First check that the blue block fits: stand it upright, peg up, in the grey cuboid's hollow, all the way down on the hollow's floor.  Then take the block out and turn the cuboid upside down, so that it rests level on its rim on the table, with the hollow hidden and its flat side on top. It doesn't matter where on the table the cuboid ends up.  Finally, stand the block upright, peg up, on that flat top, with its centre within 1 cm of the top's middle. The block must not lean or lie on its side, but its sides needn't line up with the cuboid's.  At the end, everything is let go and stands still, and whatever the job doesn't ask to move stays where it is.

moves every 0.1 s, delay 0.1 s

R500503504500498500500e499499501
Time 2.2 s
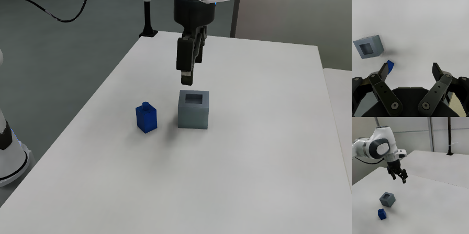C537 R507583395500600502473502404088e390523423

R498511514500493500500e494497504
R495521528500487499500e488495507
R489531539501482499500e481492510
R483538546501478499500e476491512
R478544550500475498500e474492512
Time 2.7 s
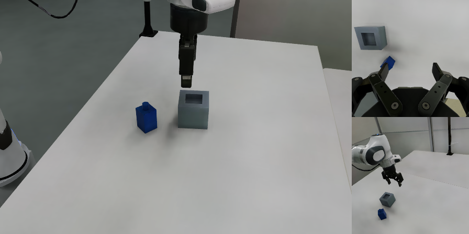C537 R504593408499600503496503400088e386521425

R471548552500474498500e471492512
R463548549499474498500e469493511
R461546542499475499500e471494510
R461542535499477499500e473496508
R465536527500481499500e477497506
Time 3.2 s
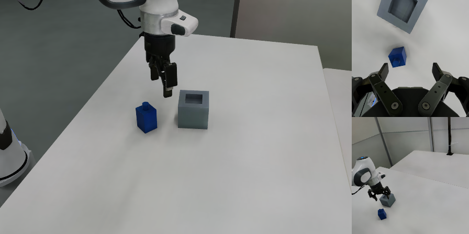C537 R487618434499600501544501410088e372517431

R472527518500486498500e481498504
R483515510500492499500e488499502
R494504504e496500501
hold
hold
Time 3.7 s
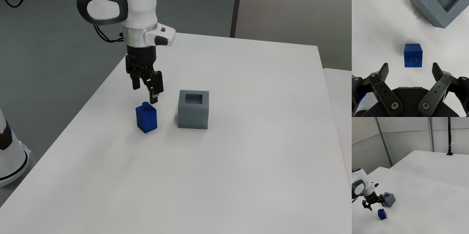C537 R477628441500600500560500420088e366517433

hold
hold
hold
hold
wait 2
R500509498500500500479
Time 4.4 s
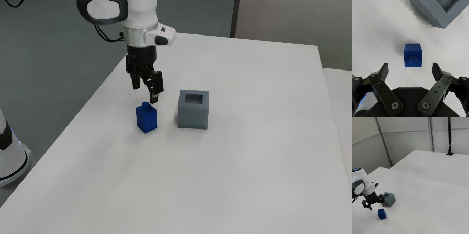C537 R477628441500600501560501420088e366517433

R500517496500500500479
R501523496500500499483
R501519498499500499493
R500514499
R500511499
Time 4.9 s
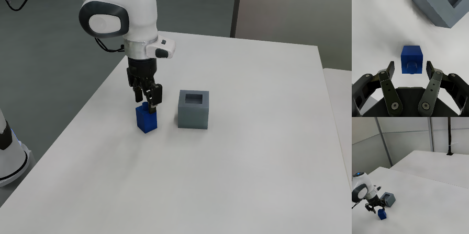C537 R477636440500600500560501420068e370517432

R500509498
R500508498
R500507499
R501507499
R501507499
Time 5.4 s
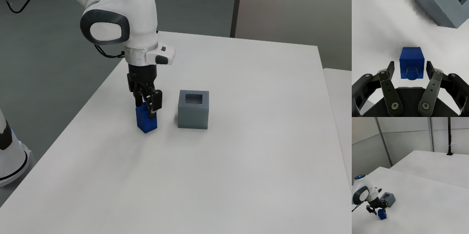C537 R477640440500600501560501420068e372517432

R500507499
R500505499500500500460
R500502499500500500460
R501499499500500500460
R500499500500500500460
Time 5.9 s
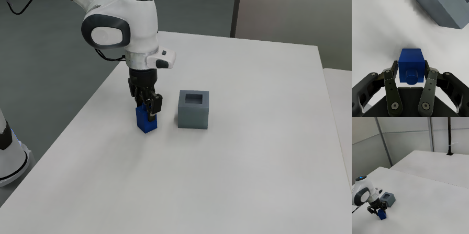C537 R477642440500600501560501420045e374518432

R500500500500499500460
R500500500500499499460
R500500500500500499460
hold
hold
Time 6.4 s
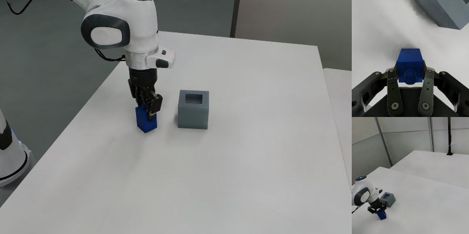C537 R477642440500600501560500420045e373517432

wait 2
R500485500500497500490
R500470500500493500490
R502452501500488501490
R504448502500485501490
R516460503500483501490
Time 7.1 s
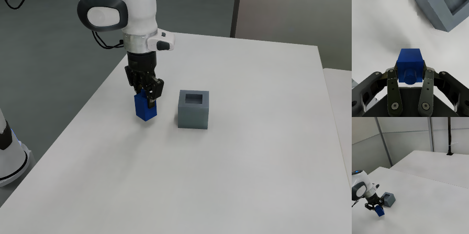C537 R477628440501600500571500429045e368517432

R524474504500482501490
R533491506500482501490
R536497506500482501490
R523499504500489500490
R523499504500489500490
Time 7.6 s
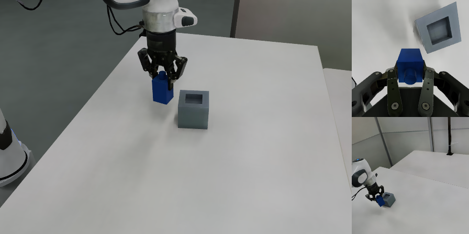C537 R492619443500600501590501456045e377518432

R527499505499485500490
R527501505500489501490
R523503502500491501490
R518499502499490500490
R518498503499491500490
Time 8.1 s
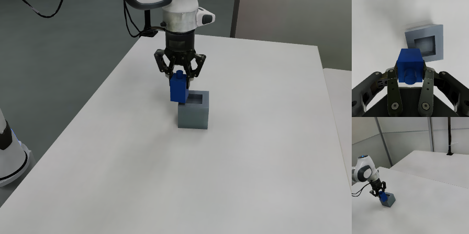C537 R503619446500600501597500477045e388521432

R516501503500493501490
R512500501500495500490
R509499501500496500490
R507500501499497500490
R508500501499497500490
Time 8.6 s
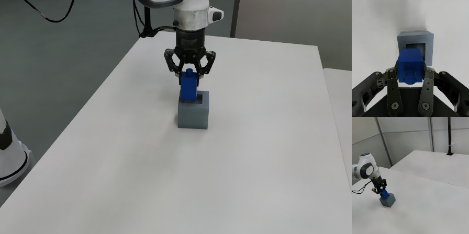C537 R509619447500600501599500485045e393523432

R508500501500496500490
R508500501500496501490
R507500500500497501490
R505500500
R502499499
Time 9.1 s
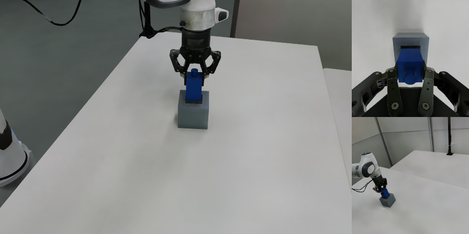C537 R512620448499600501600501491045e396525432

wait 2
R500502499
R500505500500501500490
R500506500
R501507500
R501507500
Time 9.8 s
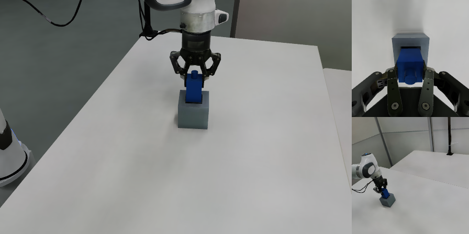C537 R512622448499600500600501490045e397525432

R501506500
R501507500
R501507500
R501506500
R502506500
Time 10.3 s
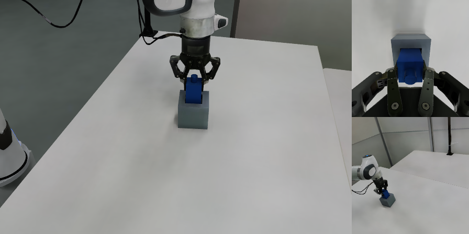C537 R512625448499600501600501490045e398525432

R501506499
R501507499
R501504499
R500500500
hold
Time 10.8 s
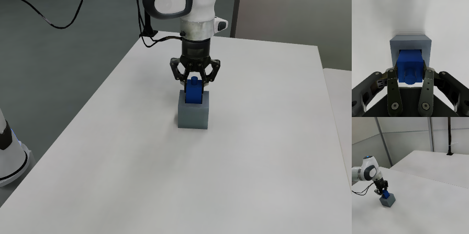C537 R512626448499600501600501490045e398526432

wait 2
R500500499500500500515
R500500499500500500515
R500500500500500500515
R500500500500500500509
hold
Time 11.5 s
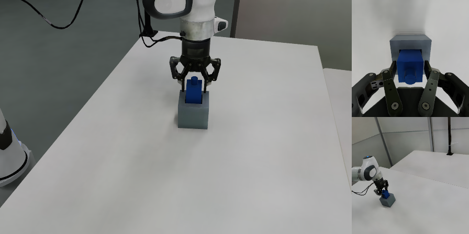C537 R512626448499600501600501490060e398526432

hold
hold
R500499501
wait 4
R500500500500500500460
R500500500500500500460
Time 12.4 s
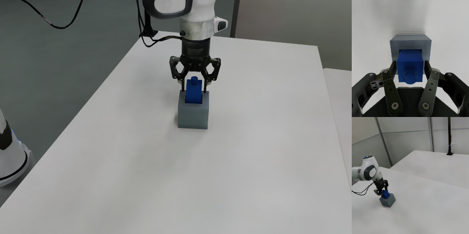C537 R512626448499600501600501490057e398526432

R500500500500500500460
R500500500500500500460
R500500500500500500460
R500500500500500500460
R500486500500500500460
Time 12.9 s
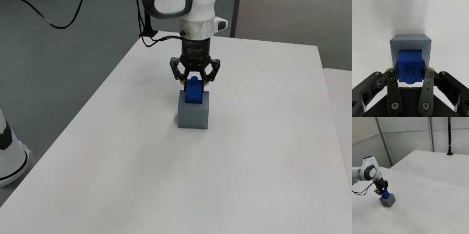C537 R512626448499600501600501490045e397525432

R500472500
R485472504
R471486509
R467497510
R469497509
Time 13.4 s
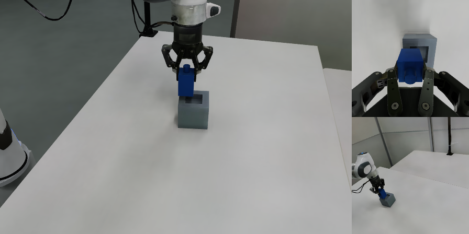C537 R505617450499600500600501490045e390522432

R468498509
R466501511500499499490
R479501507
R483510505
R481521505
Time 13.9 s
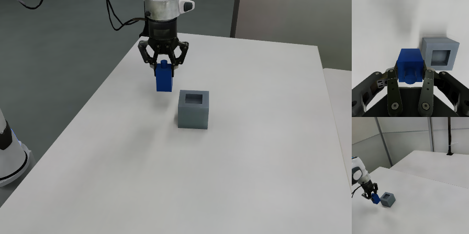C537 R490617454500600500600500491045e376518433

R476524507
R486525506
R497527502
R503530500
R503523499
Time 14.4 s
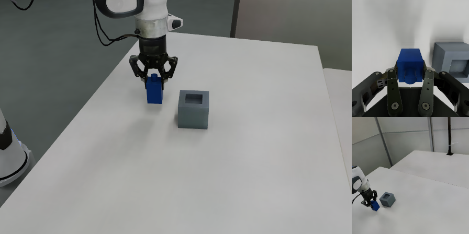C537 R483630456500600500600501491045e374518434

R501514499
R500513500
R501512500
R502510500
R501507500
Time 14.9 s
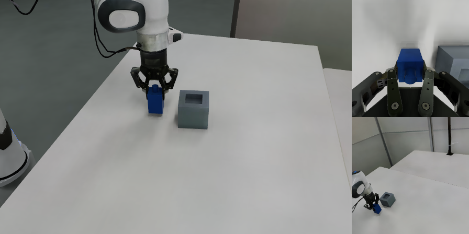C537 R483638456500600500600500491045e379519434

R501506500
R501506500
R501507500
R501508500
R501505500
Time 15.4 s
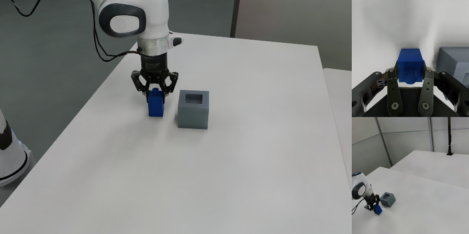C537 R483641456500600500600500491045e380519434

hold
hold
hold
R500500500500500500517
R500500500500500500517
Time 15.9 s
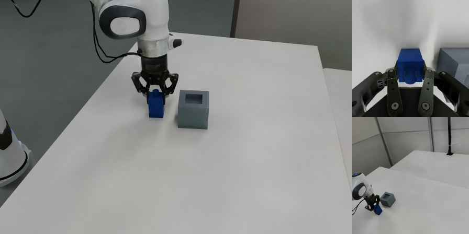C537 R484642456500600500600500491045e381519434

R500499500500500500517
R500499500500500500510
R500482500503500500500
R500466500506500500500
R503455498512499500484
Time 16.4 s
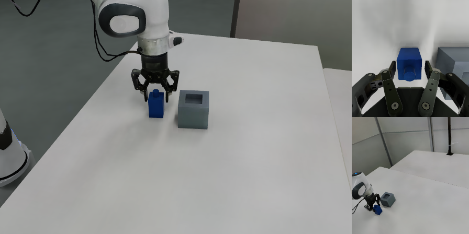C537 R484635456501600504600500491062e379519433

R506460495515499499484
R515481489518500499487
R520496487520500499500
R524505487521499499500
R523503488519499498500
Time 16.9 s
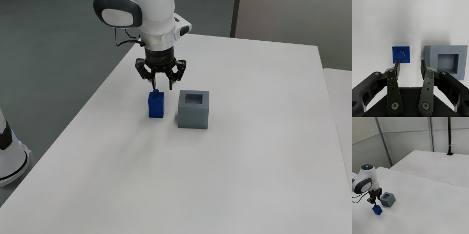C537 R491625451503595532600500491046e377518431

R514499495512499499500
R510499497510499499500
R511500496510500499500
R513501491511500499500
R511501493508499499500
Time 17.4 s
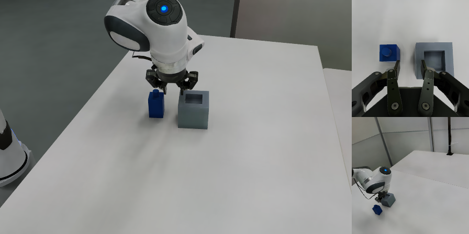C537 R498626446504585552600500491046e386521427

R507499500505500499500
R505499500504500499500
R505499498505500499500
R507500496506500499500
R507501496506499499500
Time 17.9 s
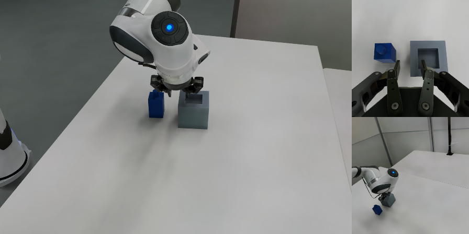C537 R501626444505580560600500491046e390522425

R506500497506499500500
R505499499503500500500
R503499500
R500499503
hold
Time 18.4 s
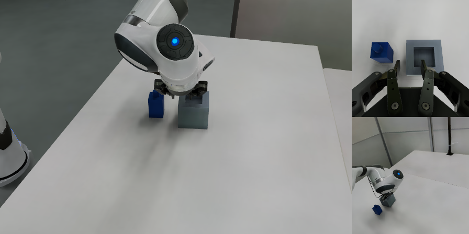C537 R503627443505577564600500491046e394524424

hold
hold
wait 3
R501506505
R501511510
R502514511
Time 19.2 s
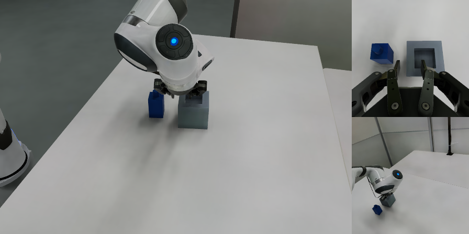C537 R503628445505577564600500491046e394524424

R502510508
R502506505
R501505505
R501506505
R501507505
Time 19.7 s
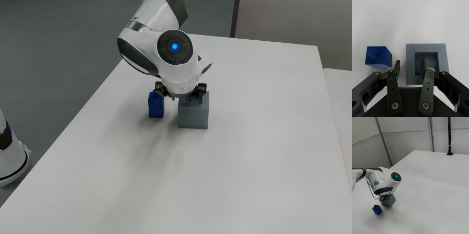C537 R503632448505577564600500491046e395525425

R502506505
R502506505
R501503502501500500460
R501501500501500500460
R501500499500500500460
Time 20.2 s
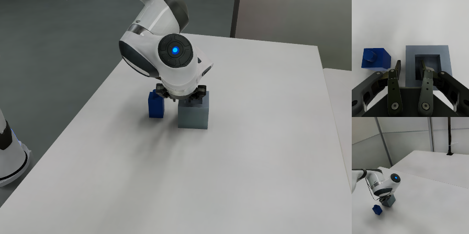C537 R504634450506576564600500491033e396525425

R500500500500499500467
R500500500500499500477
R500500500500500500480
R500500500500500500480
R500500500500500500480
R501495501496500500490
R501490502492500501490
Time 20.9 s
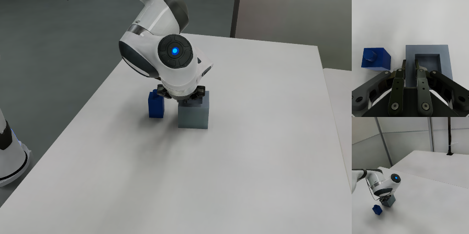C537 R504634450506577564600500491020e396525425

R500489505486500501490
R499491506483500502490
R500495506481500502490
R500496505481500502490
R501496504482501501490
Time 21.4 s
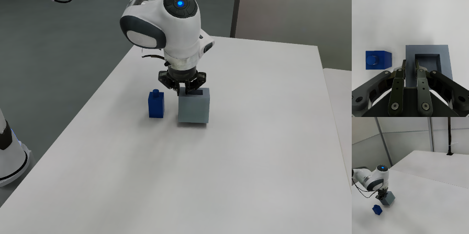C537 R504630453503592540600501492020e392523429

R500497503482501501490
R500498503482500501490
R501499504481500502490
R501501504481501502490
R502502503481501502490
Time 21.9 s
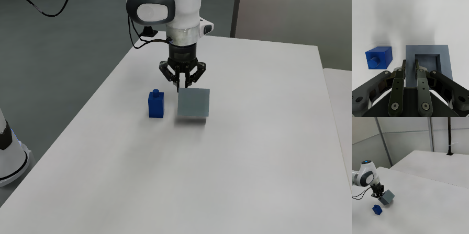C537 R504630455500600507600501492020e392523433

R501502502482500501490
R501502502482500501490
R501503502482501501490
R502504503481501502490
R502505502481500502490
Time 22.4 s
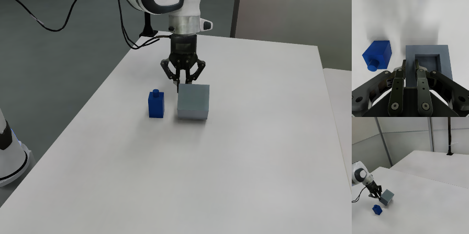C537 R504632456497597474600501491020e398526439

R502506502481500501490
R501507501482500501490
R501507501482500502490
R502508501482500502490
R503508501482500501490
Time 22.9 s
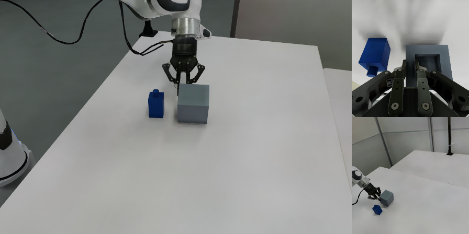C537 R504637457494582443600501491020e407534448

R502504500489500500490
R501502499491500500490
R500501497491501501490
R500504501490500501490
R502506503494500500490
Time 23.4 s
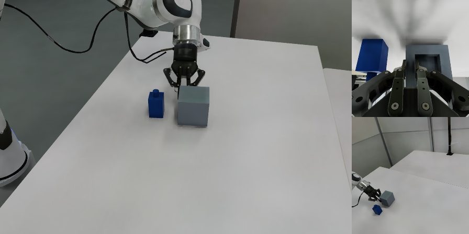C537 R504641458493567426600501491020e414541455

R501503499497500500490
R501503497498500500490
R500503500
hold
hold
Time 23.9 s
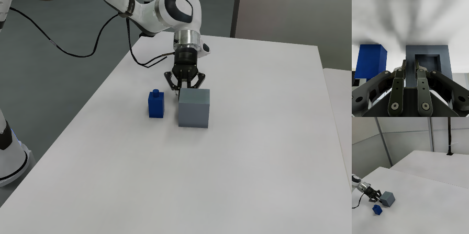C537 R505642457493564424600500491020e416545458

hold
hold
R500500500500500500522
R500500501500500500522
R500500501500500500522
R500500500500500500514
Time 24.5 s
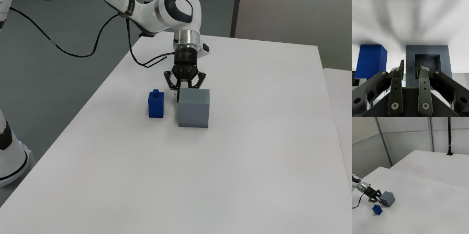C537 R504642458493564424600500491033e415545458

R501492509500500500505
R502484519
R503480520502506497540
R504484512505512495540
R507489501507515494540
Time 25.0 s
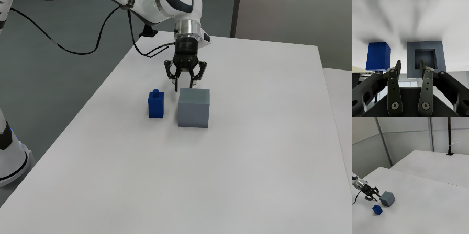C537 R505636464491567426599497486047e415545460

R507490499506516493537
R505491501506516492528
R505492502506515492519
R505492499507515493510
R505492499507516493500
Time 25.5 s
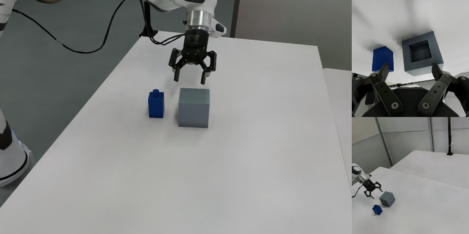C537 R509631464482577439589487457088e418546457

R504493498507516492500
R504494498506515492500
R502495497506515492500
R502496496507515493500
R502497494507515493500
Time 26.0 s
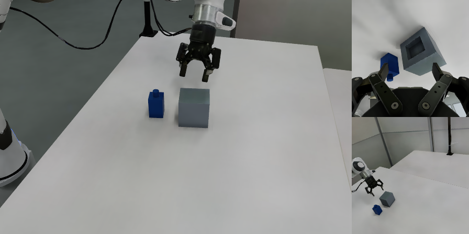C537 R512628463478587457568482429088e417543451

R502497494507515492500
R501499494506515492500
R499499493506516492500
R499501492507516492500
R499501491507515492500
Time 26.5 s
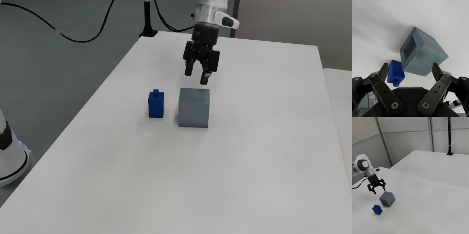C537 R513626459481595474541484410088e412537445

R498502490507515492500
R498503490507515492500
R497504489507515492500
R497504489506514493500
R497503494503508496500
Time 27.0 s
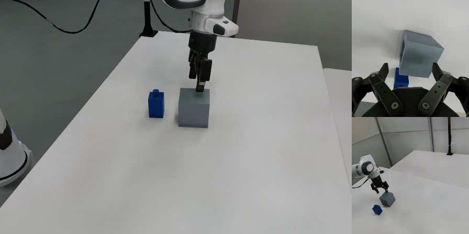C537 R513627453490599491512492401088e405531439

R498503495503507496500
R499503496503508496500
R497502492504508496500
R498501494503506497500
R498502496503506496500
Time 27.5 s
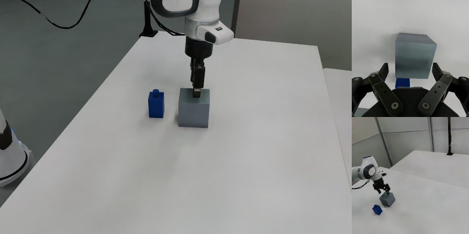C537 R513628450496600497500497400088e401528437

R498503495503508496500
R497502495502506497500
R498500498
R499500502
hold
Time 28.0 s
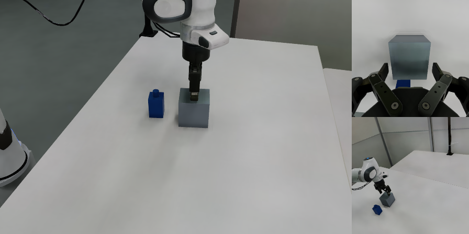C537 R512629448500600500491500400088e399526435

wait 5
R500503500
R501506500
R501506500
R501506500
R501506500
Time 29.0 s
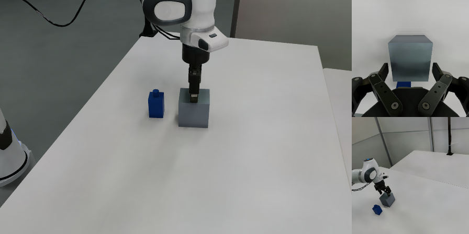C537 R512631448500600500491500400088e399527436

R501505500
R501506500
R501506500
R501505500
R501506500
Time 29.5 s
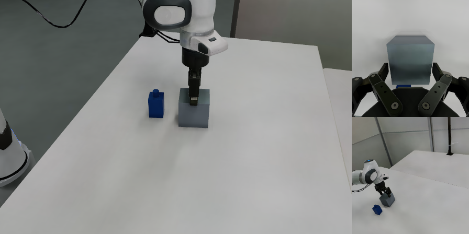C537 R512634448500600500491500400088e400527436

R501506500
R501506500
R501506500
R500506501
R500505501
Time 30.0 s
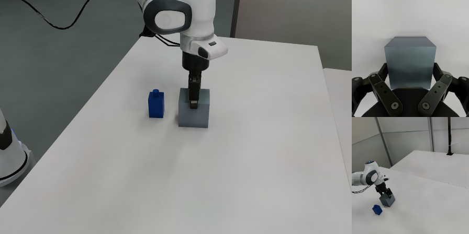C537 R512637448500600500491500400088e401528436

R501502500
hold
hold
hold
hold
R500500500500500500460
